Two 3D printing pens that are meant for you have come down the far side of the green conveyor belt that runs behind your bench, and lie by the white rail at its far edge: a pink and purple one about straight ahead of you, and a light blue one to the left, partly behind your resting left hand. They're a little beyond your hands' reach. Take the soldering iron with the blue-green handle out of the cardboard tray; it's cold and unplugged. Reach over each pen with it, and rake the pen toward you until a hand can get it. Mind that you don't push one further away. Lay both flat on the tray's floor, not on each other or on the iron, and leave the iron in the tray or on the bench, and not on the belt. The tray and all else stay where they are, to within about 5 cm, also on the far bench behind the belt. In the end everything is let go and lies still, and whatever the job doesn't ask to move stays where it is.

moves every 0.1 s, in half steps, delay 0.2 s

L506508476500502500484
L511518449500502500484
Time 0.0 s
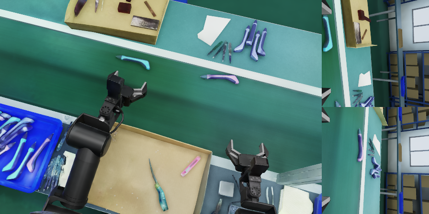C570 R582744311510526596599502489107e559709175 L477719365536531588592503461107e430712236

L514528432498502501487
L515530427498504501500e455492448
L515528427e447488452
L510522454
L515520450498504499500
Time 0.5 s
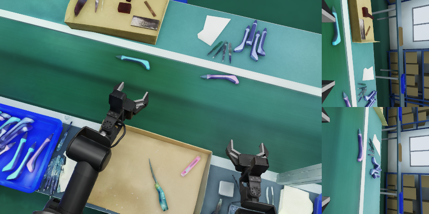C570 R582744311510526596599502489107e559709175 L480723352537531587592503460091e425711227

L513518442499504498500
L515530427e464484452
L509522450e464484475
L513522449498506501500
L515522440
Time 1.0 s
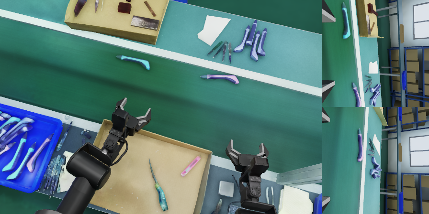C570 R582744311510526596599502489107e559709175 L483728339539531587591502458091e419709217

L515530427498504501500
L511522449
L511520449498504501500
L513520441e477480469
L515530425496504501500e475476463
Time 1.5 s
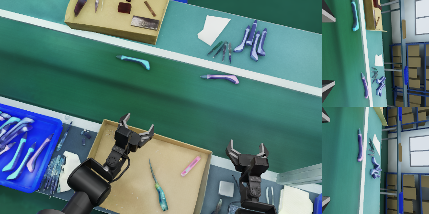C570 R582744311510526596599502489107e559709175 L485733326542532585589502455091e414705208

L511520449
L511518449
L513518441499502498500
L517530425498504499500
L509524450
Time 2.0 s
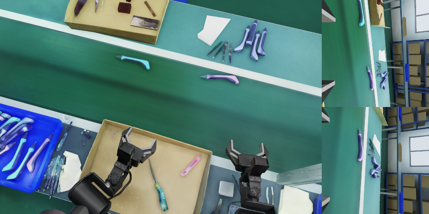C570 R582744311510526596599502489107e559709175 L488737312543532584588502453091e411701201

L511524449498504501500
L513522441
L515530425496504501500
L510522447e490486486
L511520449
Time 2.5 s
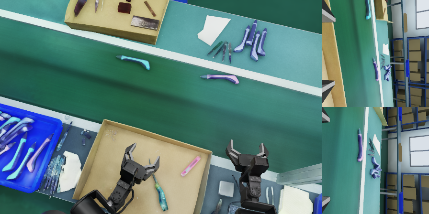C570 R582744311510526596599502489107e559709175 L491742298546532583587502451091e409697194

L513520441499504498500
L517530425498506499500
L509522450
L508520448
L513520441498502501500
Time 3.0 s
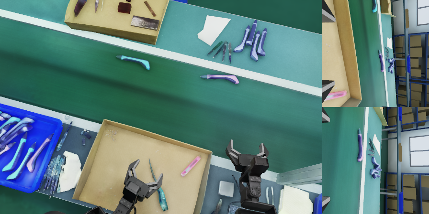C570 R582744311510526596599502489107e559709175 L494747284548533581586501449091e408694189

L517530425
L511518449
L511520449498504499500
L513520441
L514526430
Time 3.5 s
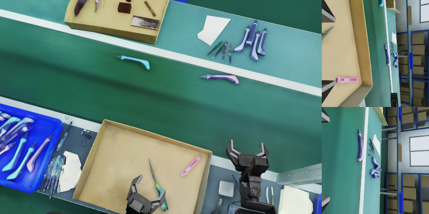C570 R582744311510526596599502489107e559709175 L497752271549534580585501447091e409691185

L510518447498502501500e498498499
L509516458e495500504
L509514464500504500500
L509512464
L507508473
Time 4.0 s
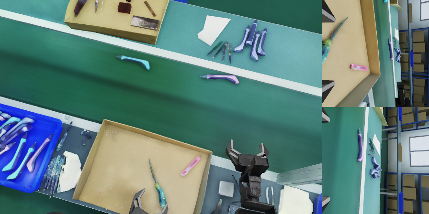C570 R582744311510526596599502489107e559709175 L499757258551534579584501446091e409690184

L508508475
L505506480
L503506482499502498500
L503504482
L503506482
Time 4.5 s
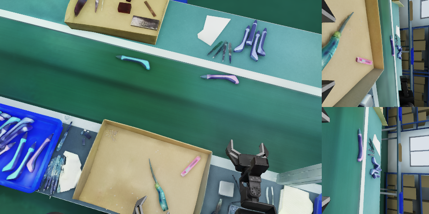C570 R582744311510526596599502489107e559709175 L500759253552534579583501445091e410690183

L504504484
L503502489e494504510
L503500495e492504510
hold
hold
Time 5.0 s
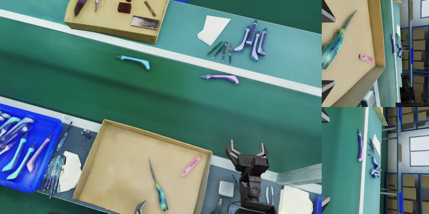C570 R582744311510526596599502489107e559709175 L501759249552534578583500445091e410691183

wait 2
L513518509498492501495
L525536516498484501495
L528534519500484500500
L521528517502488499500
L515520517502494499500e513528532
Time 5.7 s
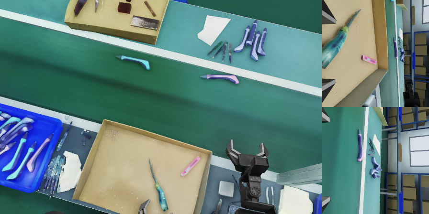C570 R582744311510526596599502489107e559709175 L504764251546535581587500450087e415694184

L512516515e500526537
L505508511502502499472
L497502505500500500472
L493500504500500500468
L493498504500500500482e482504519
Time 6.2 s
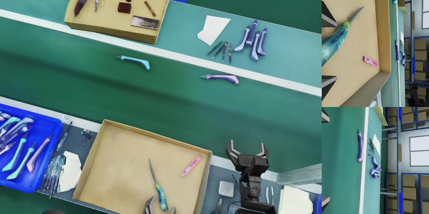C570 R582744311510526596599502489107e559709175 L506769254543534583589500454072e420699189

L493500504500500500481e481506522
L497498505502502499488
L497498503500500500487
L494498502500500500491
L496500501500500500490
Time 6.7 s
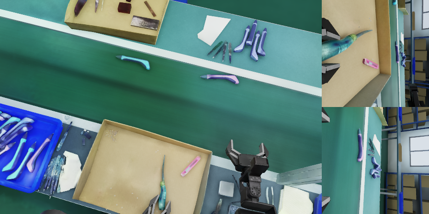C570 R582744311510526596599502489107e559709175 L505769255543534584589500454039e417700192

L496500499500500500493
L498500499500500500469e491502513
L498500499500500500471e491502513
L500500500500502500473
L500500500500500500473
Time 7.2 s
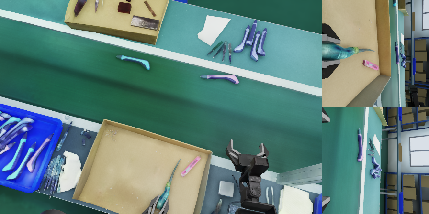C570 R582744311510526596599502489107e559709175 L504768256543534584589500454028e416700193

L498500501500500500473
L501482504
L505466509
L509444518
L511434524
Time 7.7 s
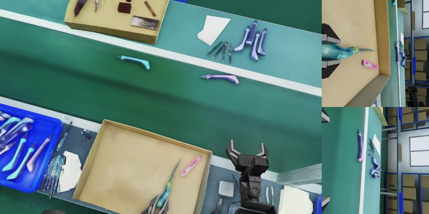C570 R582744311510526596599502489107e559709175 L504767256543535583589500454028e414700193

L515424533
L518424536
L513452523
L504482507
hold
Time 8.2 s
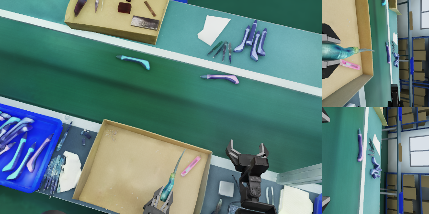C570 R582744311510526596599502489107e559709175 L508751263543534583589500454028e410697192

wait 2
L508498523502506508490
L517496547506512515490
L522486571511514518490
L523486577510514520490
L520486565509512516490
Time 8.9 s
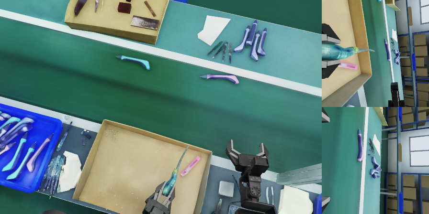C570 R582744311510526596599502489107e559709175 L510750268545537581586507449028e411699195

L520484565511512516490
L523488568510514520490
L522484565509512518490
L522484566511512516490
L525486570509514518490
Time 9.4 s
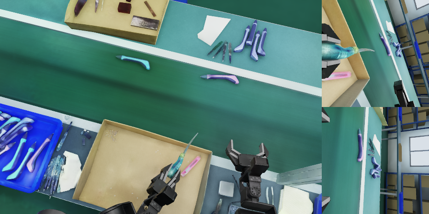C570 R582744311510526596599502489107e559709175 L515749284548540578576525440028e413704206

L522486565509512516490
L524482564511514516490
L526488565510516520490
L521486563511512518490
L523486562511512518490
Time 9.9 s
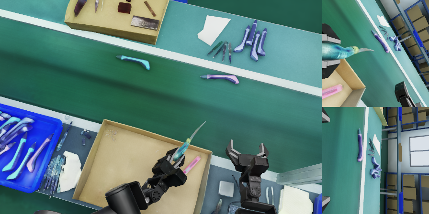C570 R582744311510526596599502489107e559709175 L520748299551544574562541433028e418709221

L526490565508516521490
L524486564509514516490
L522484566511512518490
L523492568510514522490
L522486565509512518490
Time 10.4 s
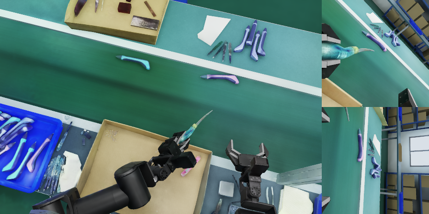C570 R582744311510526596599502489107e559709175 L526746314552548570546554429028e423710238

L524486564509514518490
L526488565510516520490
L520484565511512518490
L520486565509512518490
L525490568510516520490
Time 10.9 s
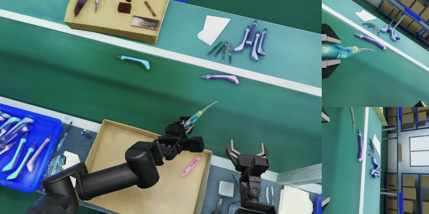C570 R582744311510526596599502489107e559709175 L531745329552553567526565428028e429706256

L522486565511514518490
L521486563509514518490
L526488565510516520490
L522484565511512518490
L521488563510512520490
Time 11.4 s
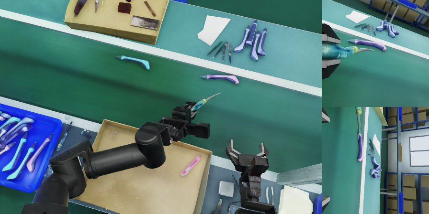C570 R582744311510526596599502489107e559709175 L536744343551558563505571430028e435699271

L524490566510516522490
L522484565509514518490
L518486566509512518490
L522490565509514518490
L519488561509512518490
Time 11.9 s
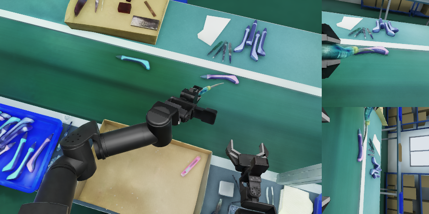C570 R582744311510526596599502489107e559709175 L541743358548563561485575436028e445690282

L509490539507506511490
L510490530505506509490
L510494528505508509490
L511488532507506509490
L507494527505504509490
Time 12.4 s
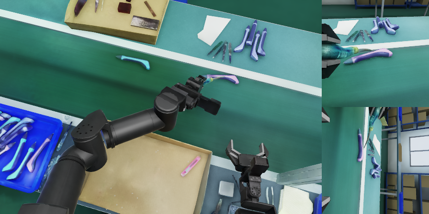C570 R582744311510526596599502489107e559709175 L545742369546566560471575441028e453683287

L508494521504504507490
L505492519504504505490
L505494517504504505490
L507494517504504505490
L507494517504504505490
